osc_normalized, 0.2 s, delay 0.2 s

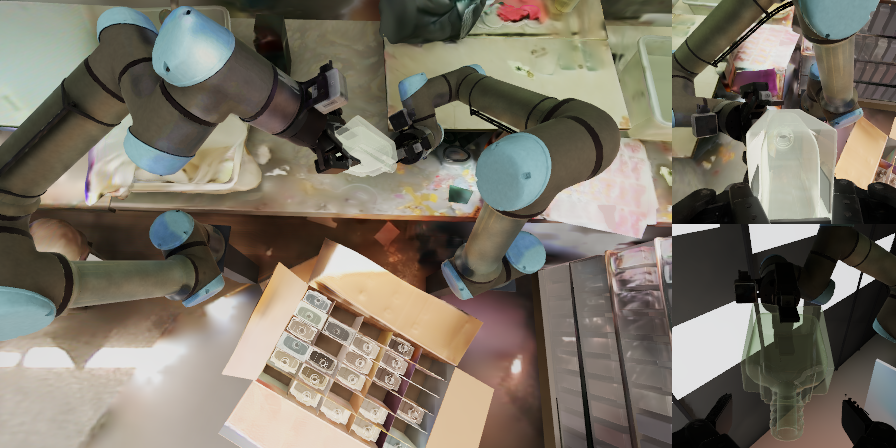R 104 -73 471, -64 46 62, -10 74 -66, 88. L 80 4 556, 13 -58 -80, -98 -17 -4, 50. Camera -218 11 1063, 30 2 -96, 6 -100 0

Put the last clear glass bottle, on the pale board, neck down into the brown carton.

[0.062, 0.001, 0.036, 0.000, 0.000, 0.000, -1.00, -0.007, 0.047, 0.051, 0.000, 0.000, 0.000, 0.79]
